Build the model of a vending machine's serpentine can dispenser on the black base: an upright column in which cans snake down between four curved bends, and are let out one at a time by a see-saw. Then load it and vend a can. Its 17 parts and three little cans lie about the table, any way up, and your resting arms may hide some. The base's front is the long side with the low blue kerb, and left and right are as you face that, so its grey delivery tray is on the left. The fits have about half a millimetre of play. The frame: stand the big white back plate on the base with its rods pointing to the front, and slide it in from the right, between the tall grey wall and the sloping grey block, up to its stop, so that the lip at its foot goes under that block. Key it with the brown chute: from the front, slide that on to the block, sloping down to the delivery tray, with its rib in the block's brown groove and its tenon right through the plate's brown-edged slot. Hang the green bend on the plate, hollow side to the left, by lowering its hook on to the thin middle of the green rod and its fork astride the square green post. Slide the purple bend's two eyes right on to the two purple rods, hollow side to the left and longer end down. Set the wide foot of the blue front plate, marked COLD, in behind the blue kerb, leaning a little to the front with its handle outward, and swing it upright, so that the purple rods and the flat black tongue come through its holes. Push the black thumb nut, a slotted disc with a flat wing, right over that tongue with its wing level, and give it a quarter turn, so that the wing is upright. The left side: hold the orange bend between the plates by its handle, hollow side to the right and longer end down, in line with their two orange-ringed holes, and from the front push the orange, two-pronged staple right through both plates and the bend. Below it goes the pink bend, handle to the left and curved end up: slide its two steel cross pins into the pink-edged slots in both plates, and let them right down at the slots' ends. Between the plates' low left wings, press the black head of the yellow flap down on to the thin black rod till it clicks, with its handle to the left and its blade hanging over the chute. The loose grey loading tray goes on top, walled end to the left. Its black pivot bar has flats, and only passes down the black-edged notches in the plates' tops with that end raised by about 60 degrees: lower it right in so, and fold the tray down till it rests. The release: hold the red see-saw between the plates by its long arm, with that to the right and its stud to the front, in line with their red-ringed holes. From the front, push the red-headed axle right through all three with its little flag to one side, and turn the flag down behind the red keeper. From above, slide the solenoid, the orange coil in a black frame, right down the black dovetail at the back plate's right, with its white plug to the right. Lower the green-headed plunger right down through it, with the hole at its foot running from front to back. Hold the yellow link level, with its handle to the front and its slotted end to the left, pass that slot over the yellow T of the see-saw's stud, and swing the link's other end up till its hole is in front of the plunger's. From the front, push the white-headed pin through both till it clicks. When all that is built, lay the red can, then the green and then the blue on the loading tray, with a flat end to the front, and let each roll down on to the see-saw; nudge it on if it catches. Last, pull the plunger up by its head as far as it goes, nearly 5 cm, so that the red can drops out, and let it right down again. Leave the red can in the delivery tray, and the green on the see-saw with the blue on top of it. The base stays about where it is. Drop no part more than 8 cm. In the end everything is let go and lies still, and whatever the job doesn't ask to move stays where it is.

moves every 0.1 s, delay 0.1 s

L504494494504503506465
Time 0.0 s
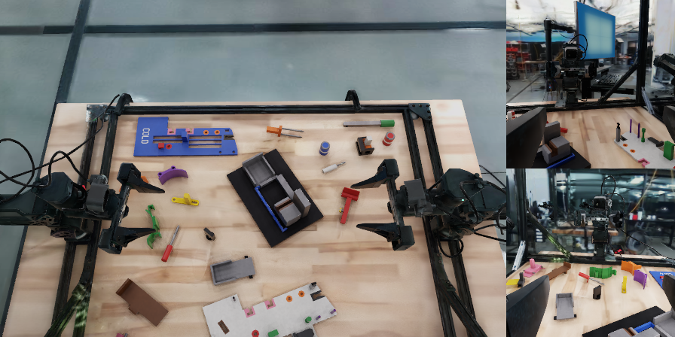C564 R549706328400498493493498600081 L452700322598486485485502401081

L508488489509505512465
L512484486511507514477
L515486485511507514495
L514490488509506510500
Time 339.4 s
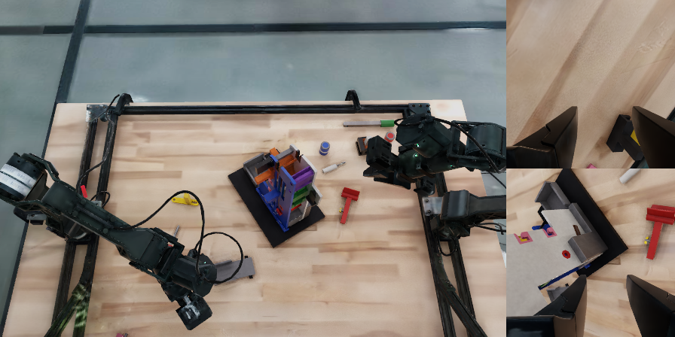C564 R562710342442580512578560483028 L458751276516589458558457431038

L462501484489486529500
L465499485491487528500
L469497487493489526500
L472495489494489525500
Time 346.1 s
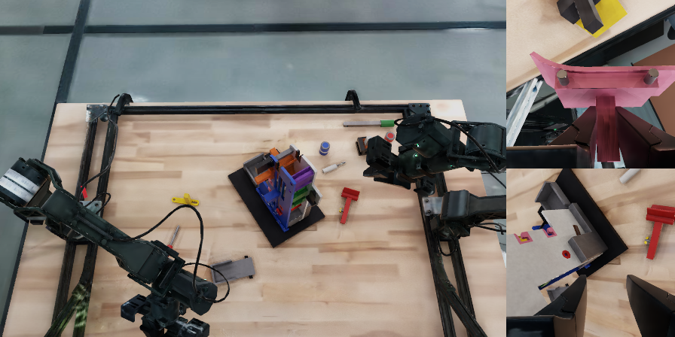C564 R562710342442580512578560483028 L449736253493566425588468464013

L509495500498501495490
L511494500498501493490
L514493500498501492490
L514493499498501492490
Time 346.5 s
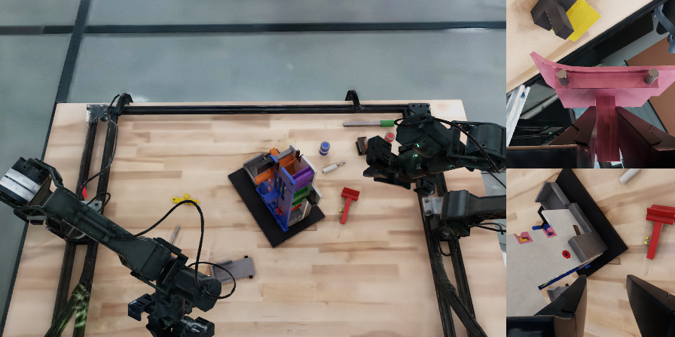C564 R562710342442580512578560483028 L453734253498564423584460464013

L514493500498501492490
L514494501498501492490
L513494501499501493490
L511496500499501494490
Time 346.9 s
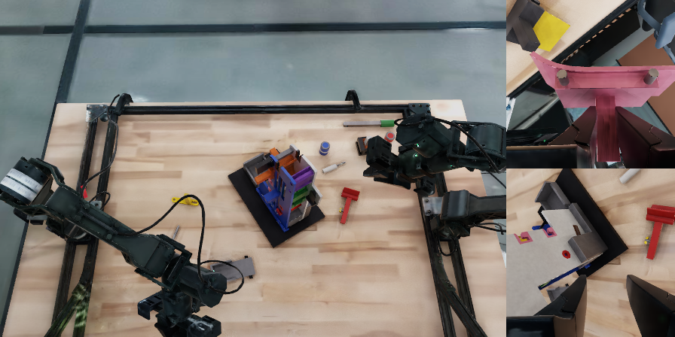C564 R562710342442580512578560483028 L459732253503562422579450464013

L510495500499501494490
L509496500499501494490
L509496500499501495490
L508497501499500496490
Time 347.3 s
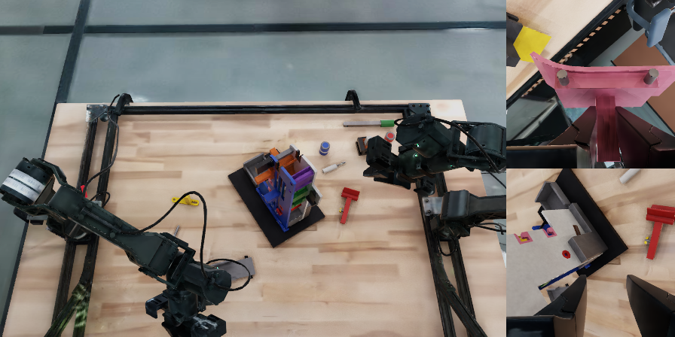C564 R562710342442580512578560483028 L463730253507561421574444463013

L504497500
L504498500500501497490
L505498501500501496490
L506498501500501496490
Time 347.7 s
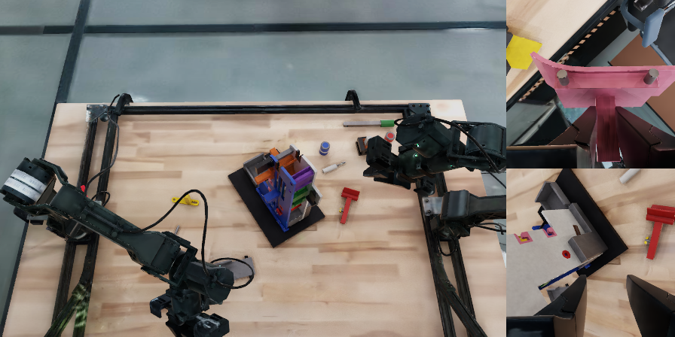C564 R562710342442580512578560483028 L465730253509560421572441463013

L505499500500500497490
L505498500500500497490
L505499500500501497490
L505499500499501496490
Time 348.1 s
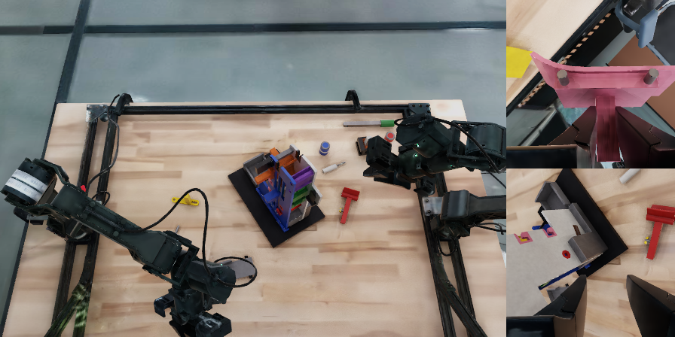C564 R562710342442580512578560483028 L467729253511560421569438463013

L505498501499501496490
L505498500500500497490
L505497500500500497490
L505498501500501497490
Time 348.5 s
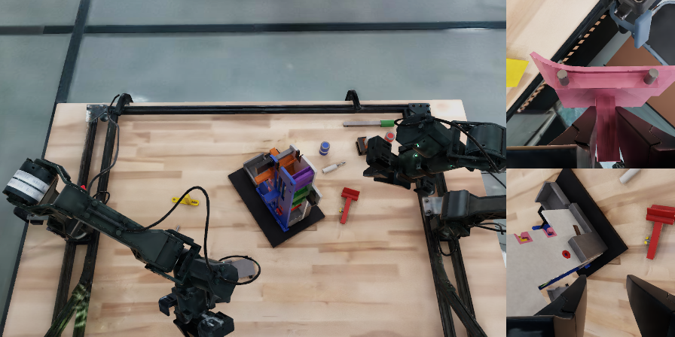C564 R562710342442580512578560483028 L469729254513559420566435462013

L506498501499501496490
L504499500
hold
hold
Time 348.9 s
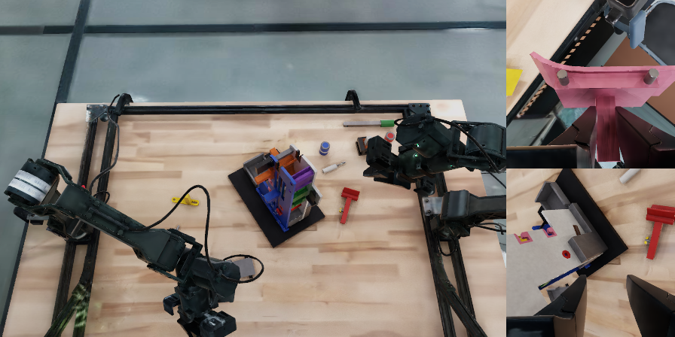C564 R562710342442580512578560483028 L471729254515558420562432462013

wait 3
L502500501501500499490
L507502501501501496490
L514504501501502491490
L521506502501503486490
L528508503502503481490
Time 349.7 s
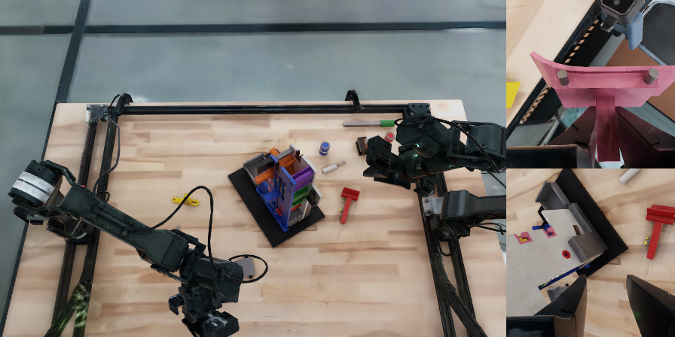C564 R562710342442580512578560483028 L475730254518558420556428460013

L533510505504504478490
L537511507505504475490
L541512509506504472490
L543513511508505470490
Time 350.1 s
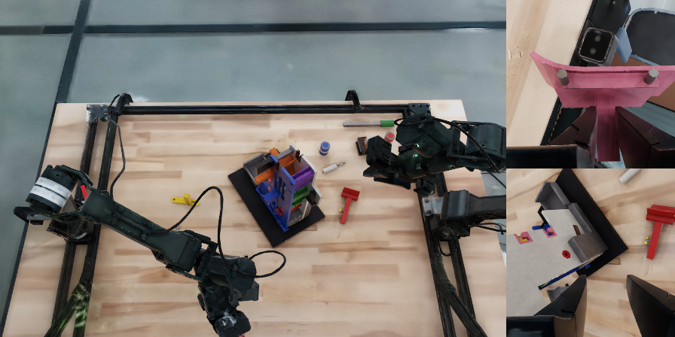C564 R562710342442580512578560483028 L488735257531555422529417453013

L544513513510505469490
L545514516511504468490
L544515517512503468490
L543514520514502468490
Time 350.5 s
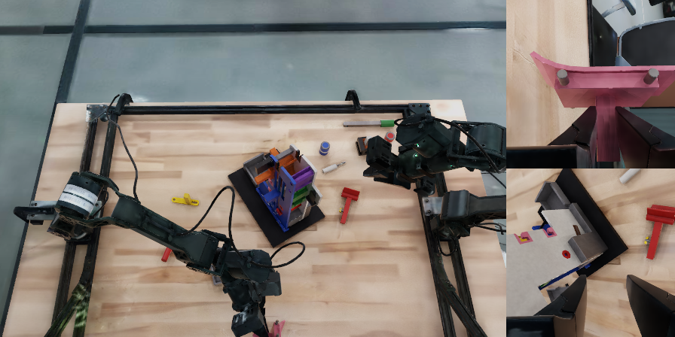C564 R562710342442580512578560483028 L506742263547548426490420441013

L540513522515502468490
L538513524516501469490
L534512525517500471490
L531511524517499474490
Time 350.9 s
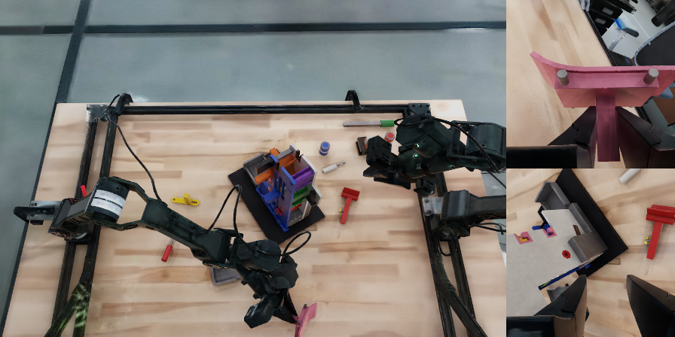C564 R562710342442580512578560483028 L522748272564539434458446427013

L527510524516499476490
L523509523515499478490
L519508521514498481490
L515506517513498484490
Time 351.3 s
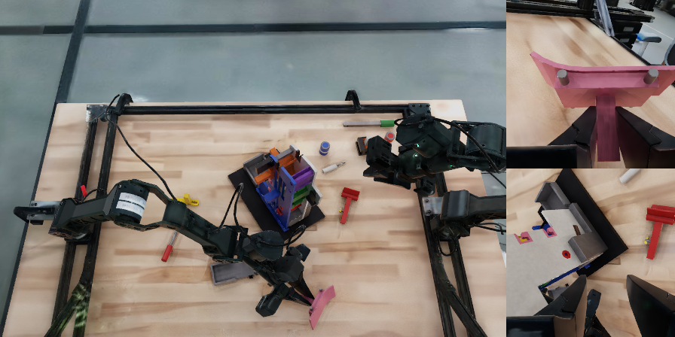C564 R562710342442580512578560483028 L533752282576531442446479418013

L511505515511498487490
L508503510507499490490
L505501506504499494490
L502500502
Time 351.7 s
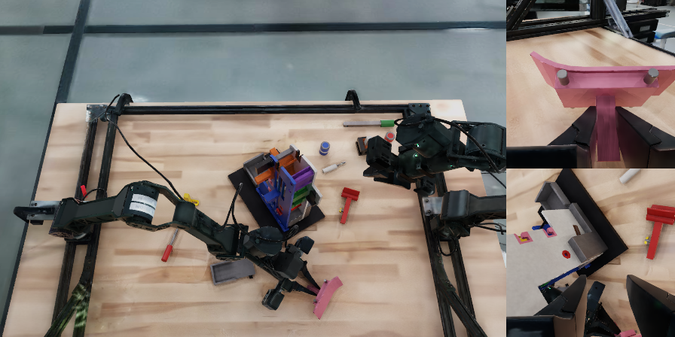C564 R562710342442580512578560483028 L537754288581525447446499416013

hold
hold
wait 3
L501501500
L501503500
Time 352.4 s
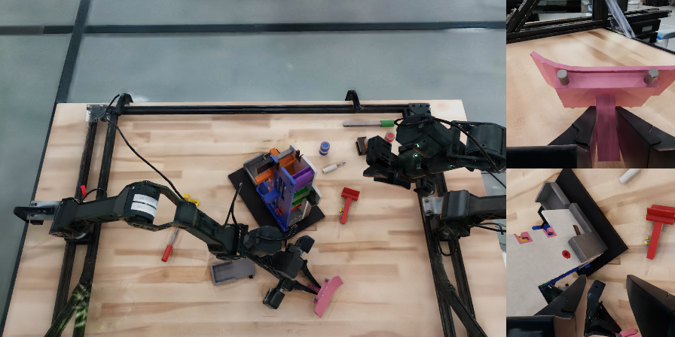C564 R562710342442580512578560483028 L537754288581525447446500416013

L500504501
L500504500
L500504500
L500505501500500501490
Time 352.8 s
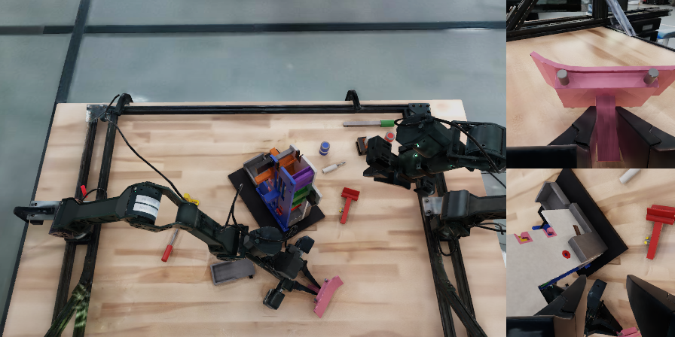C564 R562710342442580512578560483028 L537756288581525447446500416013

L500505501
L500504500
L500504500
L500503500
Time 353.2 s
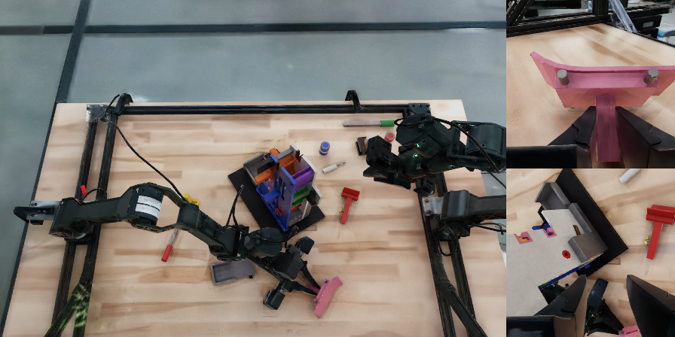C564 R562710342442580512578560483028 L537757288581525447446500416013

L500502500
L500502501
L499503500
L499502500
L499502500
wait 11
L500500500500500500525
L500500500500500500525
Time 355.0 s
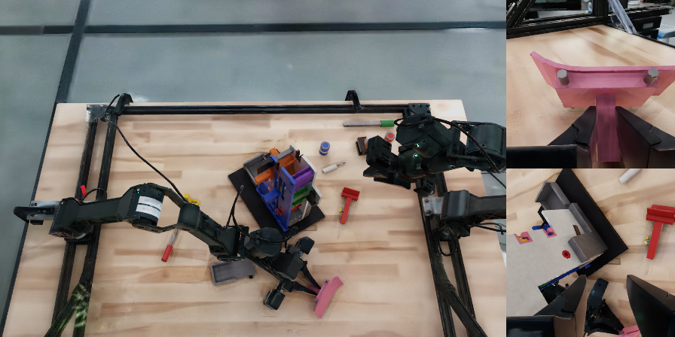C564 R562710342442580512578560483028 L537757288582524447446500416015

L500501501500500500521
L501498500
L501497500
L501498500
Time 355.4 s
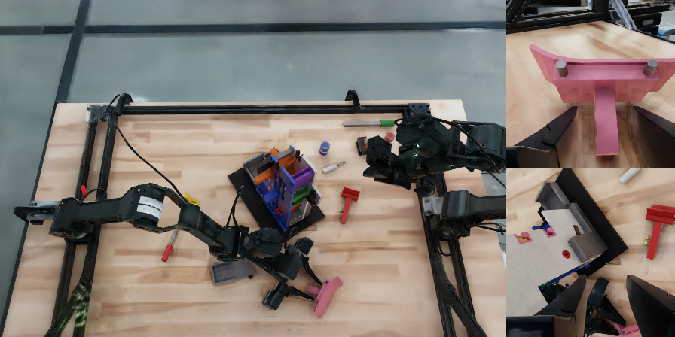C564 R562710342442580512578560483028 L537758288581525448446500416037

hold
L496497503
L490497506
L488497507
L489496508500500502500
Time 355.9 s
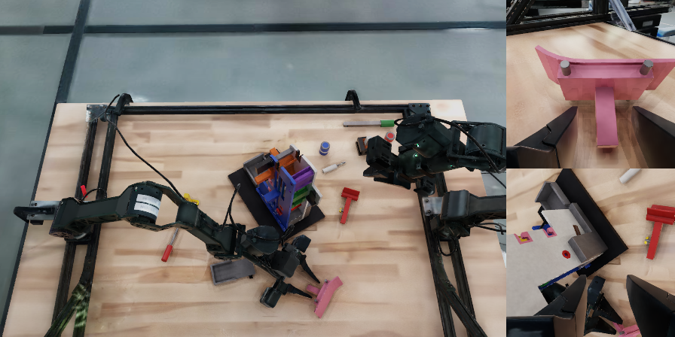C564 R562710342442580512578560483028 L535757290581525448446500416037

L490496509501500503500
L490495509502500503500
L492496507502500503500
L501497504503499506500
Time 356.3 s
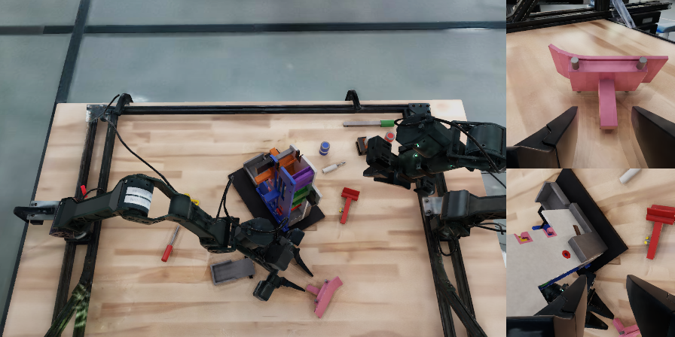C564 R562710342442580512578560483028 L531755293581528448446499416037

L509496501504499508500
L513494500505499509500
L511496500504499508500
L510493500506499511500
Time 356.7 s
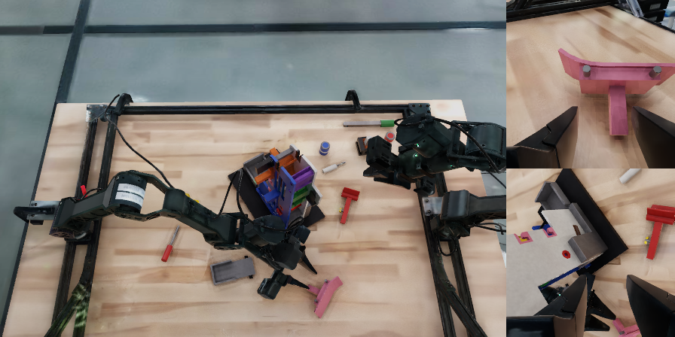C564 R562710342442580512578560483028 L534754294578540451447498415037

L509490499509499515500
L503488499510499517500
L498490500510499517500
L491491501510500517500
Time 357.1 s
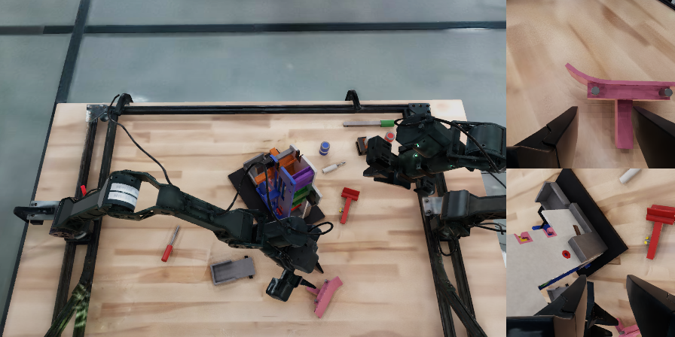C564 R562710342442580512578560483028 L536751295568560458449497414037

L487490501511501517500
L488493500508502512500
L491496500505501508500
L493499499503501505500
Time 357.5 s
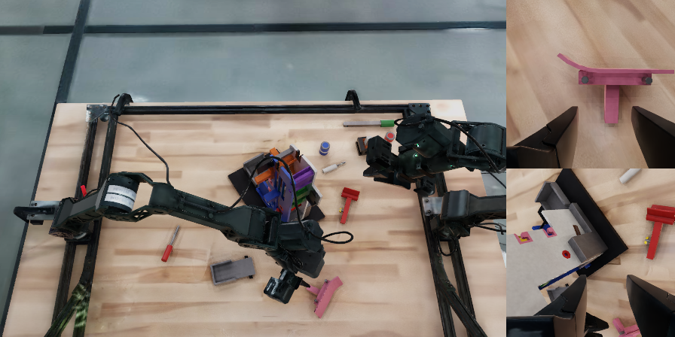C564 R562710342442580512578560483028 L531748295554577465448497415037

L493500500504501505500
L495499500503501504500
L495499500503501504500
L495500500503500504500
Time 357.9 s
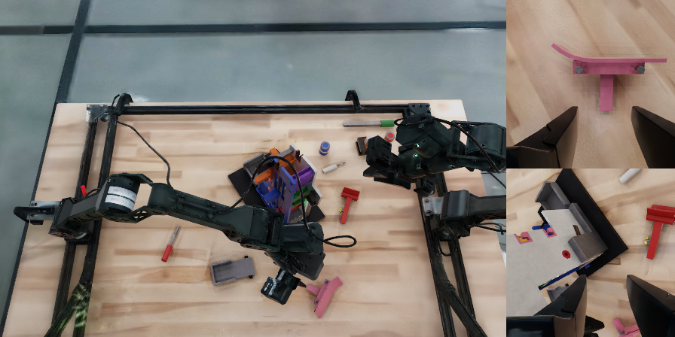C564 R562710342442580512578560483028 L529747295548582468447498415037

L496500499502500503500
L498502500
L500504498501501501500
L500506498501501502500
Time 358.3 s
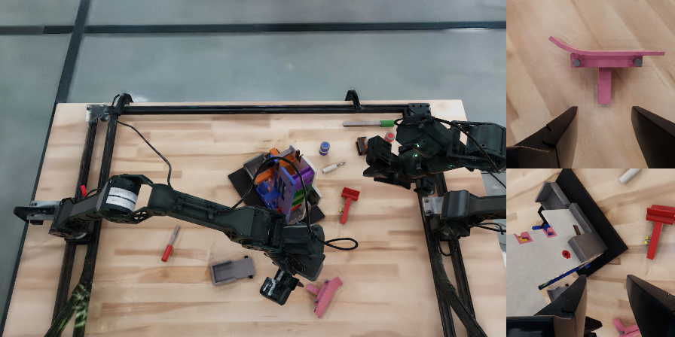C564 R562710342442580512578560483028 L527748295545584470447498415037

L500505498501501502500
L500505498501500502500
L500505498501500502500
L500505498
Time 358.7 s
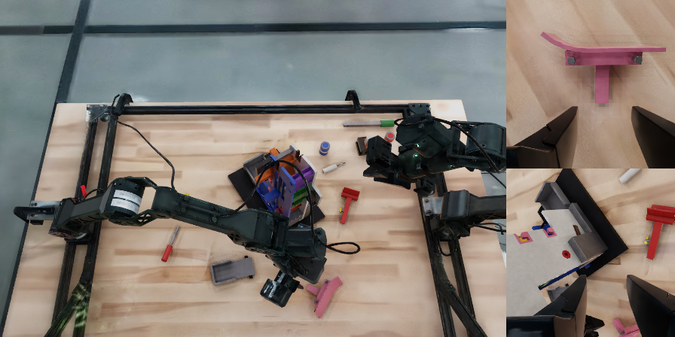C564 R562710342442580512578560483028 L527750295543585470446498416037

L500503499
hold
hold
hold
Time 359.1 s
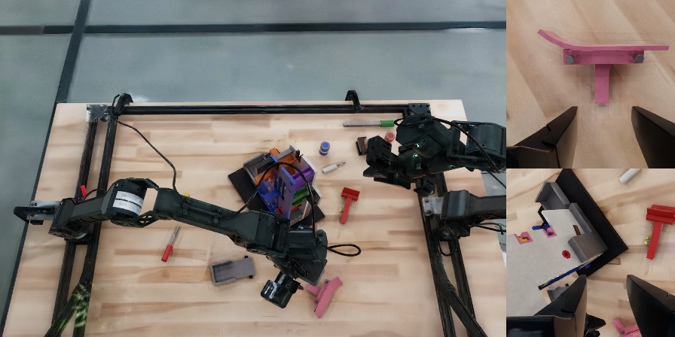C564 R562710342442580512578560483028 L527751294542586471446498416037

L501505499
L503509497501499501500
L505509496
L505508496
L505507497
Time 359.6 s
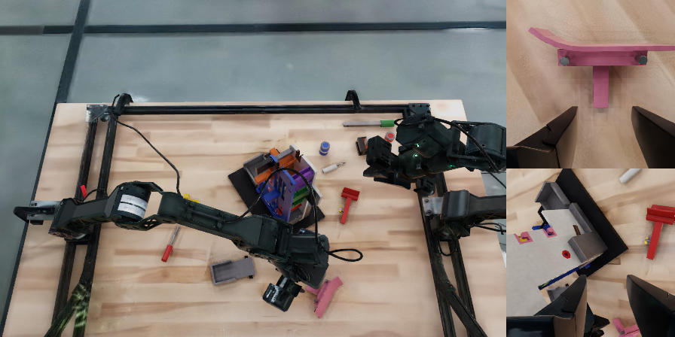C564 R562710342442580512578560483028 L528754293542587472447498415037

L504507497500499500500
L504505498
L504504498
L503504498
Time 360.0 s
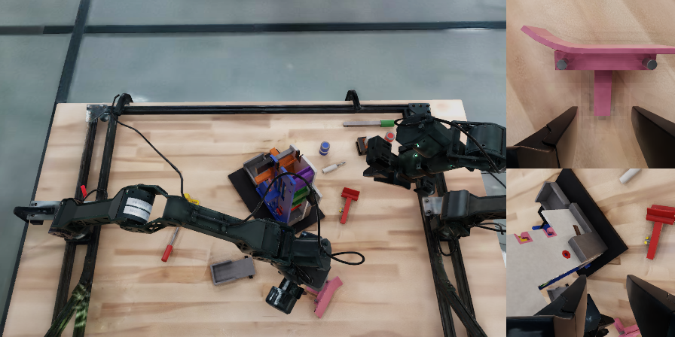C564 R562710342442580512578560483028 L530757292542587472448498415037

L502504498
L503503498
L504503498500499500500
L503504498
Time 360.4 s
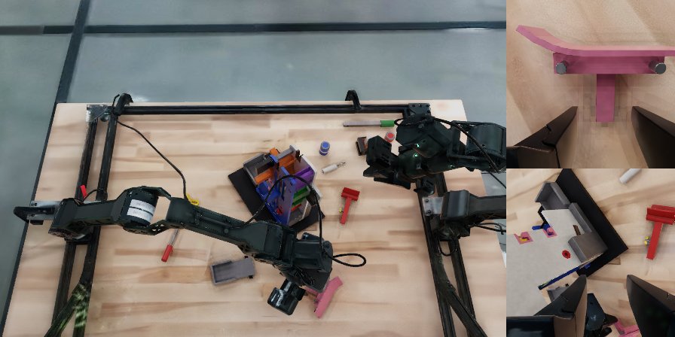C564 R562710342442580512578560483028 L531758292542587473448498415037

L502503498
L502503498
L502503498
L503504498
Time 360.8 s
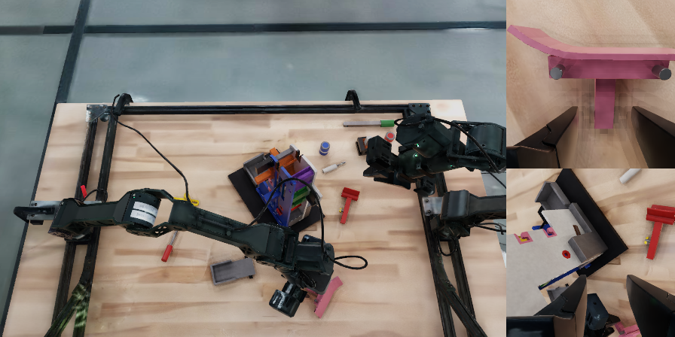C564 R562710342442580512578560483028 L532760291542587473448498414037

L503504498500499500500
L503503499
L501503498
L501500499500500499463
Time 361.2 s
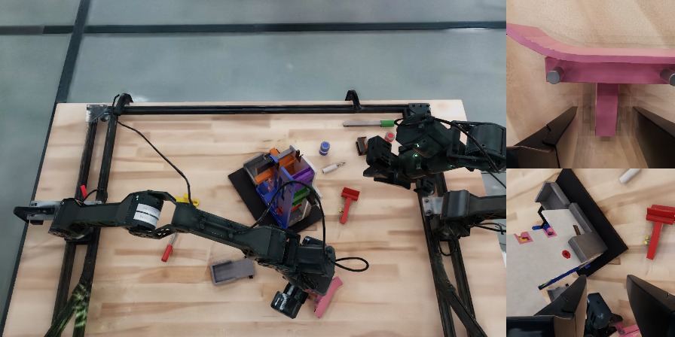C564 R562710342442580512578560483028 L532762291542587474449498414037

L501499500500500500463
L500499500500500500476
L501499499500500500488
L500500499500500500488
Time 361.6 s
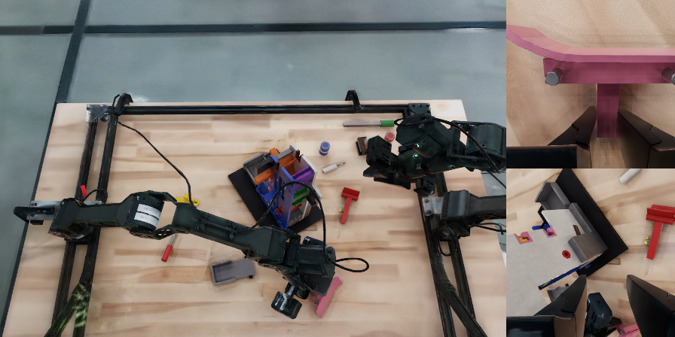C564 R562710342442580512578560483028 L532762291542587474449498414013

L501499499500500499488
hold
hold
hold
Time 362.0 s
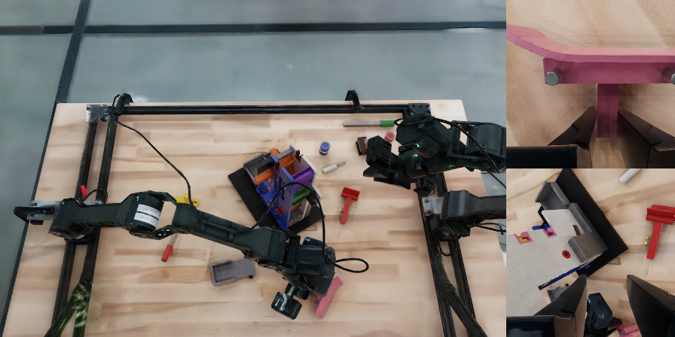C564 R562710342442580512578560483028 L533762291542587474449498414013

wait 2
L499492500
L499483500
L502471498500500498490
L504464496500501496490
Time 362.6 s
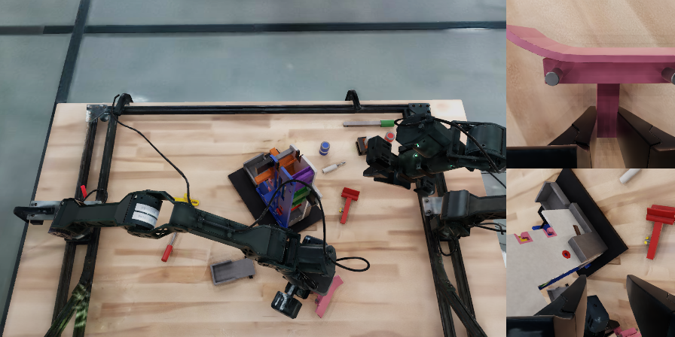C564 R562710342442580512578560483028 L533758291542587474449499414013

L508456491501502490490
L511449486502503485490
L512445487503503481490
L511444493503502481490
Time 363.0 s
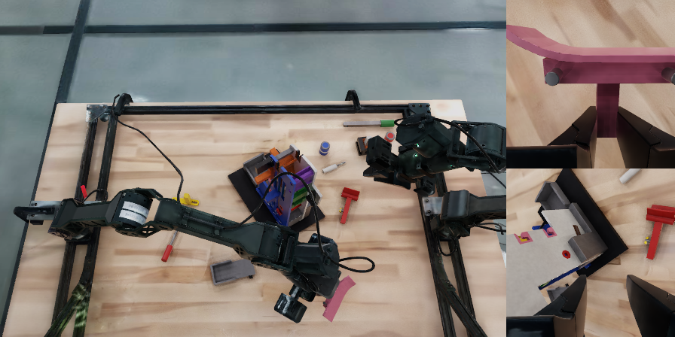C564 R562710342442580512578560483028 L537740287554580474447508415013

L511446502504501481490
L510447509505499481490
L509450516506497481490
L508452523506496481490
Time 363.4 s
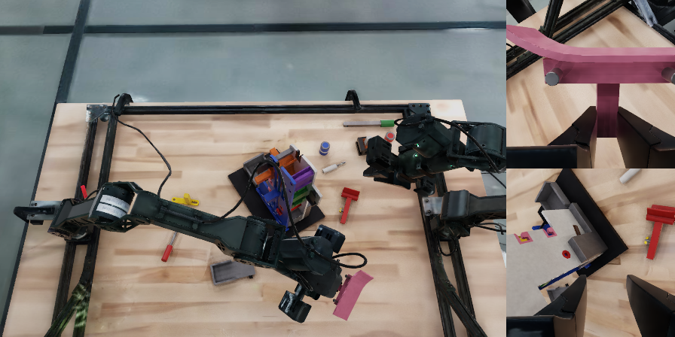C564 R562710342442580512578560483028 L542718287573565477451527417013

L506455531506495481490
L504457536507494482490
L500460540507492483490
L498461543507491484490
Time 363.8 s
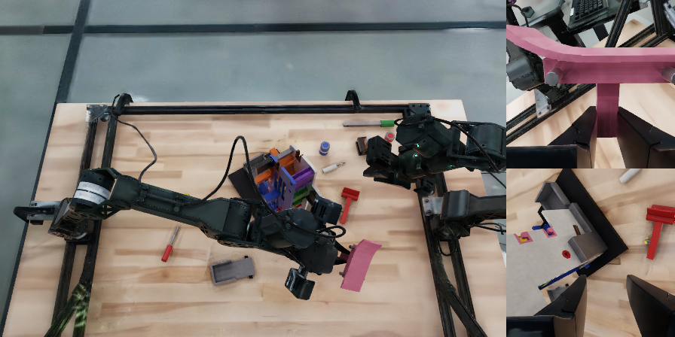C564 R562710342442580512578560483028 L545700300588545488466545418013

L494464545507491485490
L491465546508491485490
L487466546508490485490
L485467545507489486490
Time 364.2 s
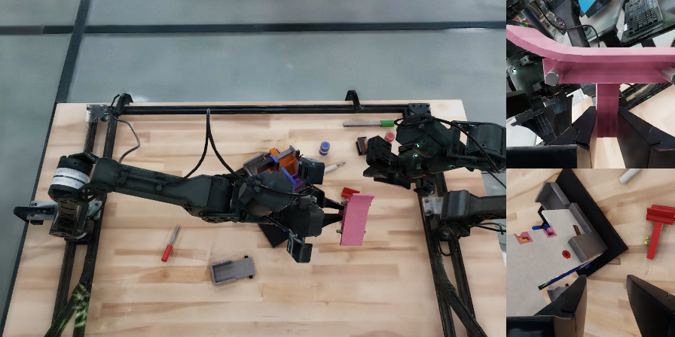C564 R562710342442580512578560483028 L543685318597526503487559420013

L488478532505492491490
L491487519503496495490
L493493511502498497490
L494492512502497496490
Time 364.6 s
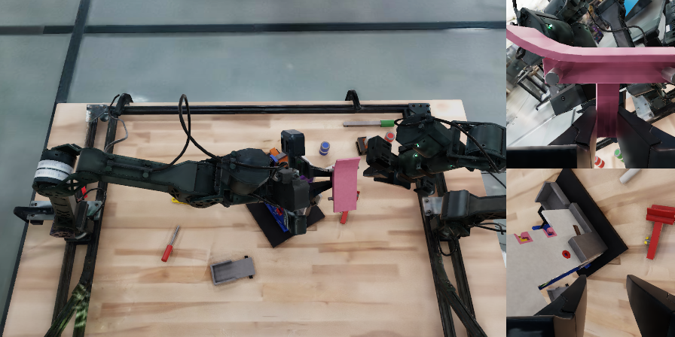C564 R562710342442580512578560483028 L539676330598514514502565424013

L494491513502496496490
L494492513502497496490
L494492513502497497490
L494493510502498497490
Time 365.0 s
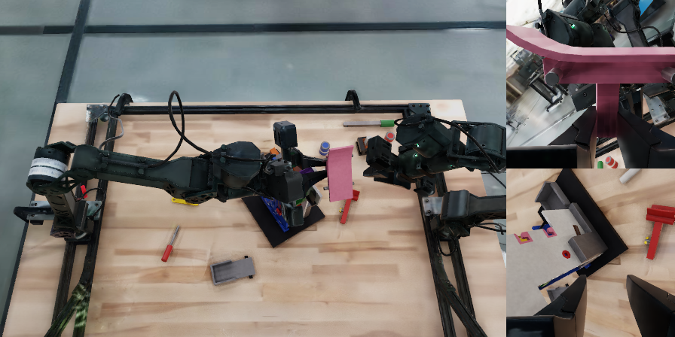C564 R562710342442580512578560483028 L537673335598509518508566426013

L494493509502497497490
L493494511502497497490
L492492512502497497490
L492492513502497497490
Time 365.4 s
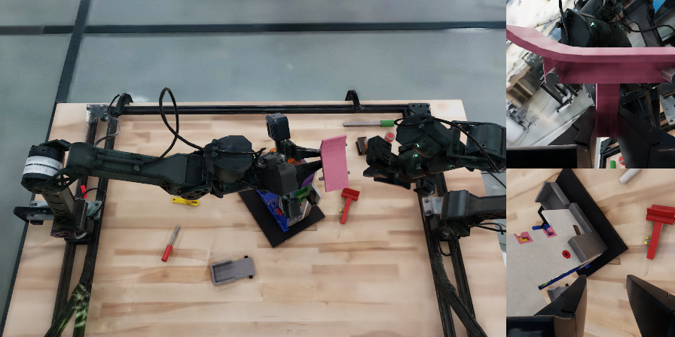C564 R562710342442580512578560483028 L534670339598504522513568428013

L492493513502496497490
L492493512502496497490
L492494512502497497490
L493494509502498497490
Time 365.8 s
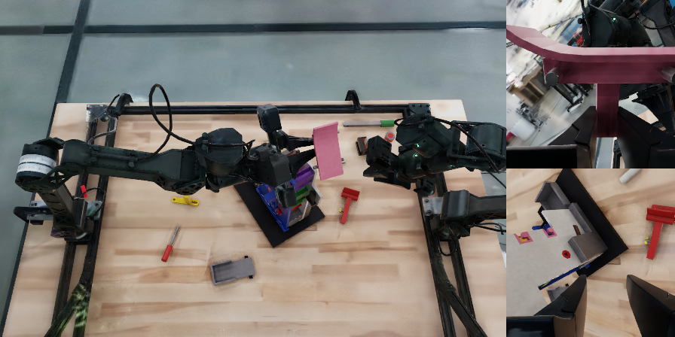C564 R562710342442580512578560483028 L531667344597500526519569431013

L493495510502497497490
L491494511502497497490
L490494511502497497490
L490494512502496498490
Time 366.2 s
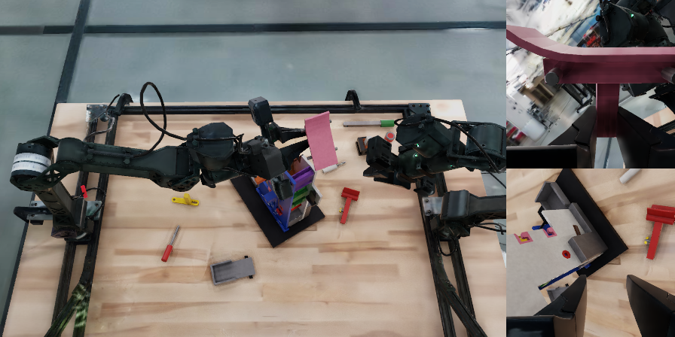C564 R562710342442580512578560483028 L528665348595495529524570433013

L491495511502496498490
L491495511502497497490
L490494512502497497490
L492495511502497498490
